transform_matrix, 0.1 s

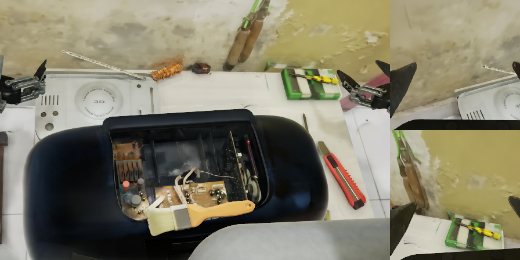R 530 -326 209, 91 28 -30, 29 -96 -2, 101. L 535 334 210, 92 -27 -28, -28 -96 -1, 101. Camera 1 201 893, 47 -21 -85, -11 -98 18
right matrix: 0.290 0.290 0.912 0.530 0.072 -0.957 0.281 -0.326 0.954 -0.016 -0.299 0.209; gripper: 0.101
left matrix: 0.268 -0.282 0.921 0.535 -0.087 -0.959 -0.269 0.334 0.959 -0.008 -0.282 0.210; gripper: 0.101

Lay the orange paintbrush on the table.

right matrix: 0.310 0.394 0.865 0.507 0.158 -0.919 0.362 -0.301 0.937 0.024 -0.348 0.228; gripper: 0.097
